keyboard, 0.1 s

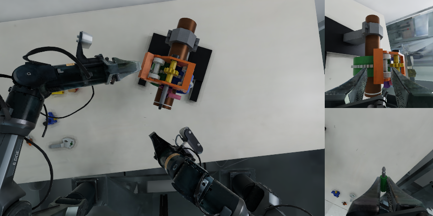R -6 547 -126, -27 96 4, 56 19 -81, 11. L -84 440 120, 85 45 26, 50 -85 -15, 45. Camera 696, -1 100 2, 100 1 0

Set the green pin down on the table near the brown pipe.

R> a2 f13 w4 l2 x11
